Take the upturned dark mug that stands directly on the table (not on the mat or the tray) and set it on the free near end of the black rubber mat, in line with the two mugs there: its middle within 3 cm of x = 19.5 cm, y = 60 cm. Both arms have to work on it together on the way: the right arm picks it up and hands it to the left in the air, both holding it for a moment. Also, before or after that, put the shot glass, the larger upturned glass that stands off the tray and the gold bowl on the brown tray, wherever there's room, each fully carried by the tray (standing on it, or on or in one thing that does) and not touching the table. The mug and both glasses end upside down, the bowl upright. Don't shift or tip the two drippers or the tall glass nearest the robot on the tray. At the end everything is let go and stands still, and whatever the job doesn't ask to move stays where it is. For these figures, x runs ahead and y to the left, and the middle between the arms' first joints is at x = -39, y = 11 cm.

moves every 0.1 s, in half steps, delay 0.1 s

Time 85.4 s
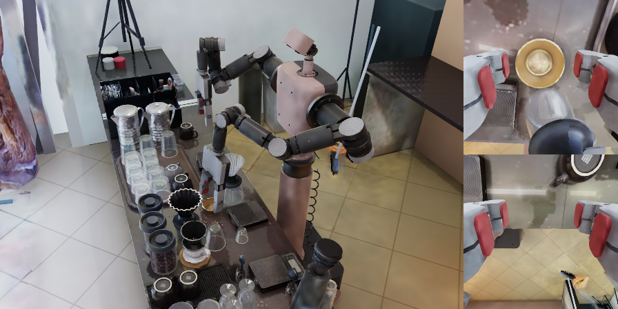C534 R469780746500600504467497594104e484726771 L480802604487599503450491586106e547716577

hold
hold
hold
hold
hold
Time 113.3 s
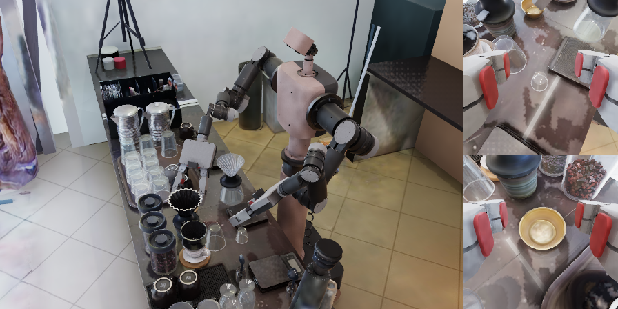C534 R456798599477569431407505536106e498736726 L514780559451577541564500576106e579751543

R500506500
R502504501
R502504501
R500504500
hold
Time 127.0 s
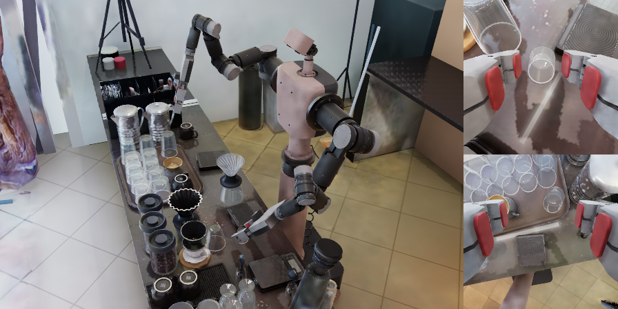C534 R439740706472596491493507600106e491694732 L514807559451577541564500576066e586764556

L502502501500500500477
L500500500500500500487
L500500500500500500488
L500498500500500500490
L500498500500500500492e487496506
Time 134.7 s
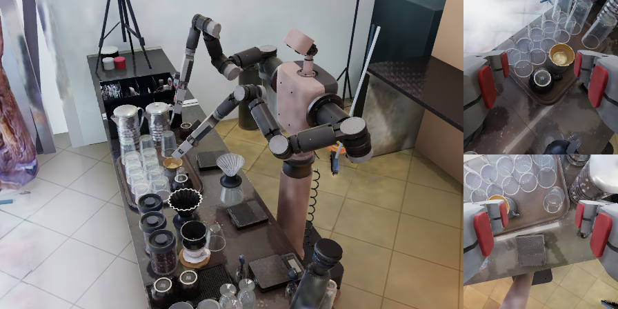C534 R439740706472596491493507600106e491694732 L451753632441577526541500591106e547712573

hold
L504502495498498499500e500504500
L516508478496492499500e501512496
L530514458495486496500e502522490
L542518437495482496500e505532487
L553518419495474496500e505540485
L561516407494468498500e507542486
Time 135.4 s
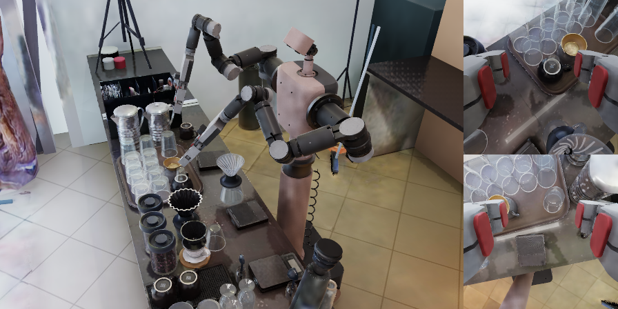C534 R439740706472596491493507600106e491694732 L460756618441579514527503596106e548717571

L566512400498466499500e510544484
L568512393500462500500e512546483
L569508397503462503500e513542488
L566510405505466504500e513542488
L558512423506470502500e512532490
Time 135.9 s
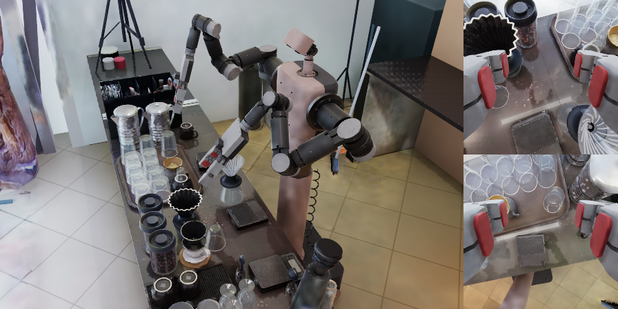C534 R439740706472596491493507600106e491694732 L478759590439579493492503600106e551728567

L544510442506476500500e509522493
L527506467504488499500e506514496
L510502489e503506499
hold
hold
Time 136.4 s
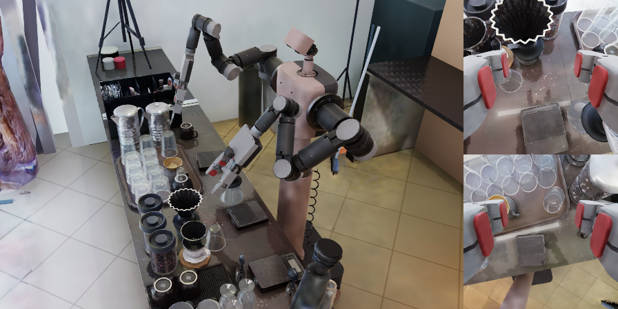C534 R439740706472596491493507600106e491694732 L485760581440579488481501598106e553733566

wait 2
L498508495502496501500e503508499
L493528478504488501500e513528494
L493552455504480501500e525550490
L496572435504476501500e537566486
L500582423502474501500e546572485
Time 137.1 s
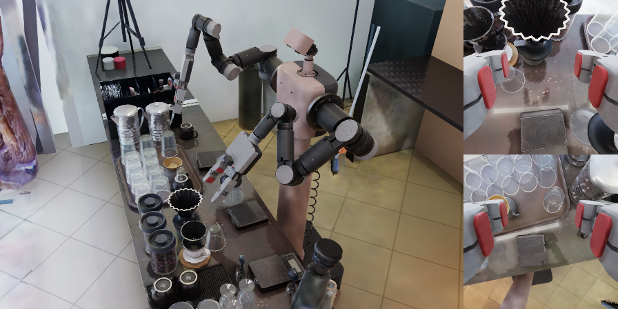C534 R439740706472596491493507600106e491694732 L483770572440578483467496594106e557741564

L509582416498472499500e549568488
L516572421494476500500e550560490
L516556433493482502500e543548492
L513536458494490500500e530532494
L507514486e511512498
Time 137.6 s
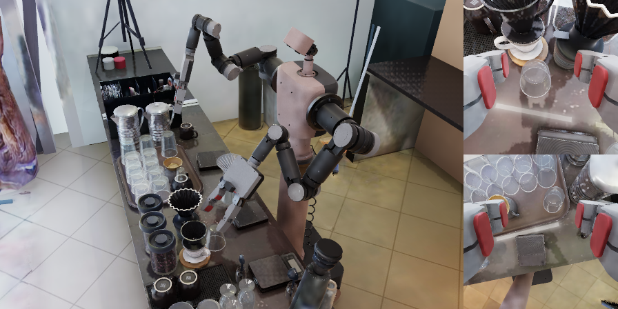C534 R439740706472596492493507600106e491694732 L486786553445577468449500586106e568755562

L503504499
hold
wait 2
L498512499500500500482
L498524499500502500482
L501530498
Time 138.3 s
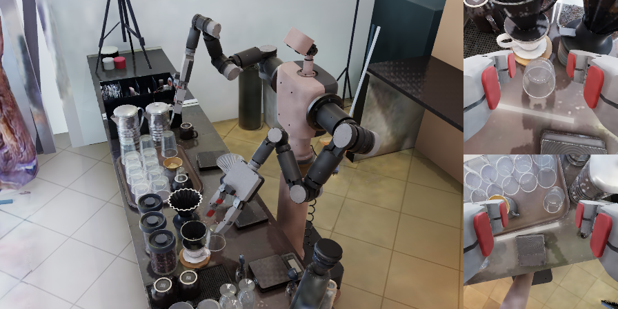C534 R439740706472596492493507600106e491694732 L486789554444577468450500587089e570757562

L501520496e519524524
L501518498e518526532
L501526503
L502530501
L502530501
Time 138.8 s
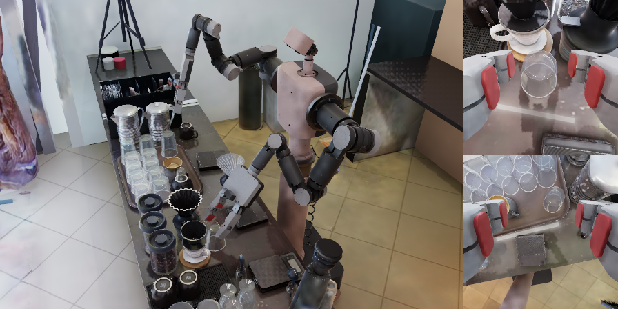C534 R439740706472596492493507600106e491694732 L486795554444577468451500587088e575762565

L502518501e517518523
L501516498e517518530
L499526502
L502532501
L503530499
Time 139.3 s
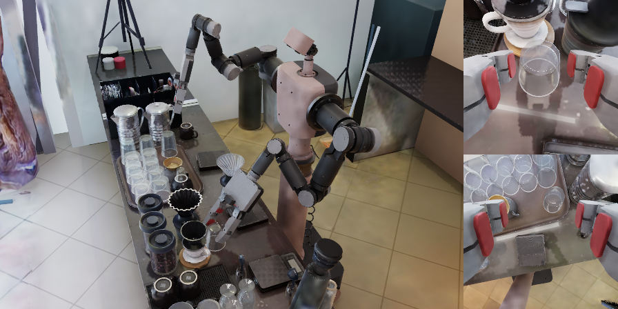C534 R439740706472596492493507600106e491694732 L485801554444577468451500587087e579766568

L503516499e515512518
L502504501500500500481e508508524
L499502502502500501480
L500500500500500500489
L500498500500500500488
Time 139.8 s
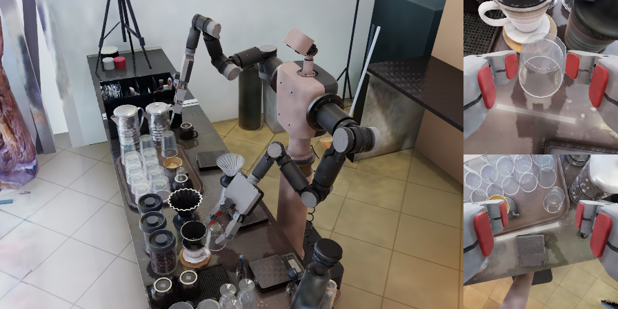C534 R439740706472596492493507600106e491694732 L486803553444577468450500587062e582768570

L499498502500500500490
Le503504522
L500500500500500500460e504504525
L502500501502498501460
L508492503500500500460
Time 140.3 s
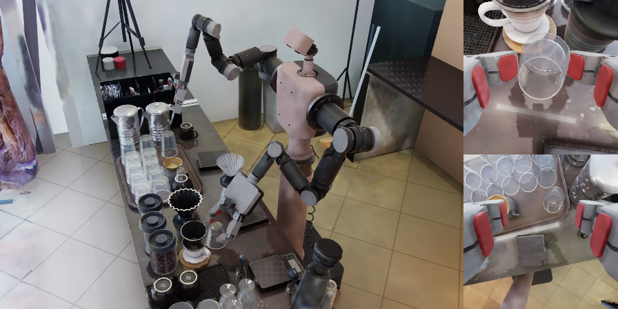C534 R439740706473596492493507600106e491694732 L486803553444577468450500587051e581768574

L512484507
L535454521
L554424532e470484559
L519424558502516501490e458472557
L479430582504532501490
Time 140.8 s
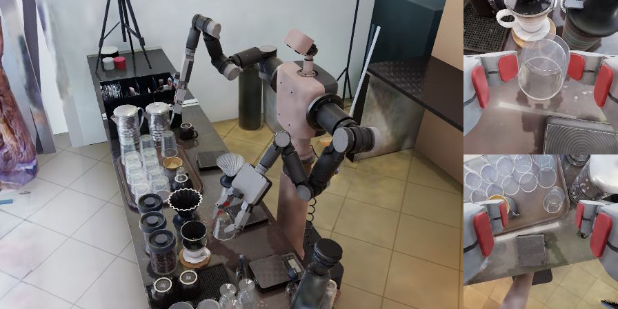C534 R439740706472596492493507600106e491694732 L494791560444577470454501589051e576764579

L468430584501536503490
L468428584501536503490
L468430584502536501490
L470432583500536500490
L469430585502536501490
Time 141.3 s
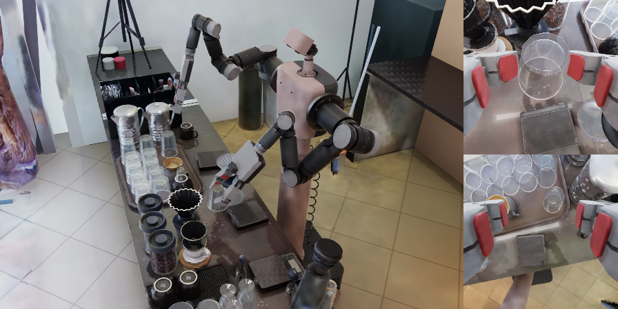C534 R439740706472596492493507600106e491694732 L485772583437577492488501599051e563751585

L468430584502536501490
L469432585502536501490e462436495
L470432583502536501490e464434483
L483460547501520503490
L493486512
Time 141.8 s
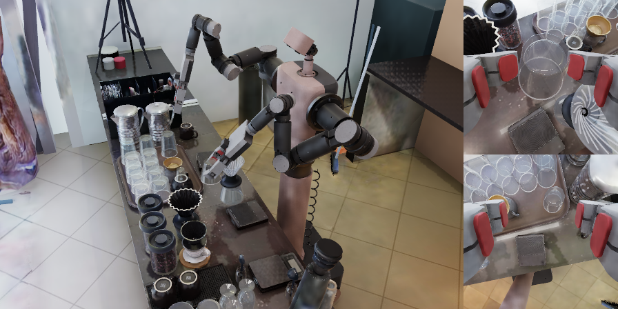C534 R439740706473596492493507600106e491694732 L478756603436576511518500598051e554737585

L499498504
L499498504
L500500506
L500500506
hold
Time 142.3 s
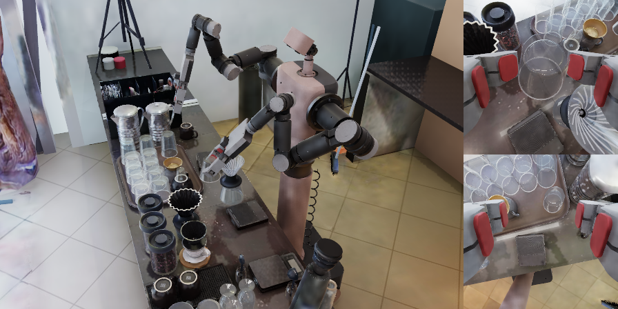C534 R439740706473596492493507600106e491694732 L478757602437577511517500599051e554737586

hold
hold
hold
L494498506498502499490e498494499
L480492520496506501490e495490496
L464488540494512504490e492486493
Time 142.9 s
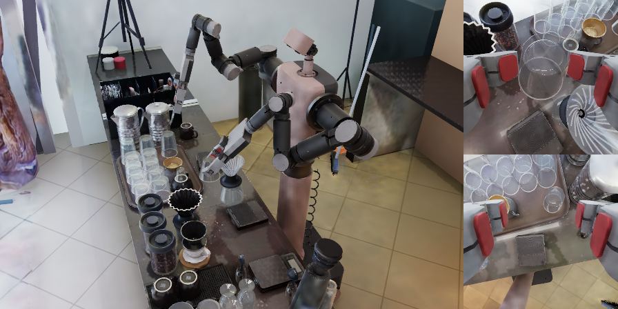C534 R439740706473596492493507600106e491694732 L476756605437577511520502598051e553735585

L450488561492518505490e491480488
L444496573490520505490e488474487
L442504579490520503490e486468484
L443516581494520500490e486464484
L447530577499516497490e486462484
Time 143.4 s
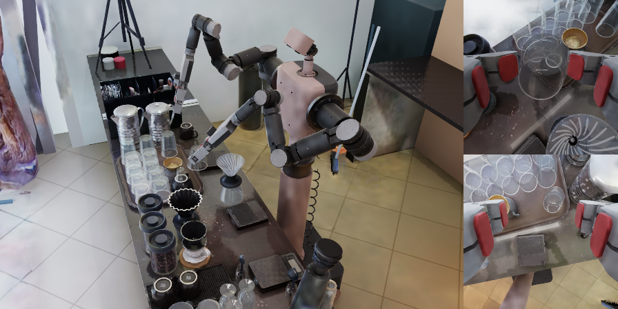C534 R439740706473596492493507600106e491694732 L461756625437575519538509592051e550728582

L449536565501512496490e489460483
L451538548502508494490e490460486
L454536532505502493490e491460488
L457530519508500496490e494466487
L462522505508498496490e496476488
